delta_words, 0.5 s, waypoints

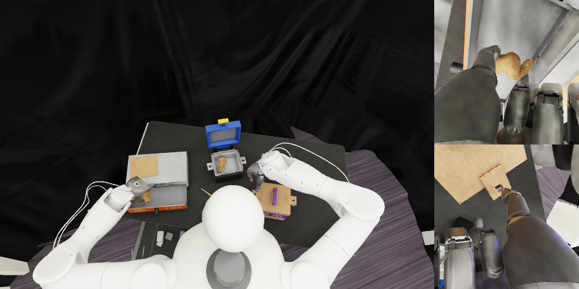R 181 1073 375, 8 91 -41, 24 -42 -88, 55, tips -47 -66 205, -45 -133 203, -23 -72 106, -6 -78 95, 15 -80 89. L -365 1164 357, -16 99 7, 40 0 92, 54, tips -50 67 200, -50 137 202, -18 76 104, 0 81 93, 21 83 87. Camera 1243, 0 88 48, 100 0 0

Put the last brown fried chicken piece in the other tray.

R right 0 open 2t500500500i500501500 L right 61 up 65 away 28 tipright 1 close 43l500500500
